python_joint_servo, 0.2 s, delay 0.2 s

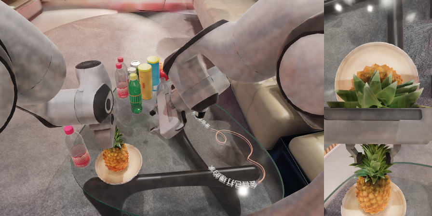R joints -2 0 21 -142 75 131 -85, 426 5 238, -1 77 -63, 100 1 0, 78. L joints 1 -5 -14 -151 -11 146 131, 416 150 194, -1 -9 -100, -100 -1 1, 48. Camera -93 9 760, 75 -5 -66, -7 -100 0
right.servo_j([-0.032, -0.004, 0.374, -2.484, 1.317, 2.282, -1.479])
right.gripper.move(0.078)
left.servo_j([0.018, -0.091, -0.238, -2.630, -0.196, 2.540, 2.288])
left.gripper.move(0.048)

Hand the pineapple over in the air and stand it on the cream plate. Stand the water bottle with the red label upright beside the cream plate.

right.servo_j([-0.030, -0.019, 0.374, -2.497, 1.312, 2.288, -1.465])
left.servo_j([0.017, -0.102, -0.232, -2.647, -0.184, 2.555, 2.293])
left.gripper.move(0.039)
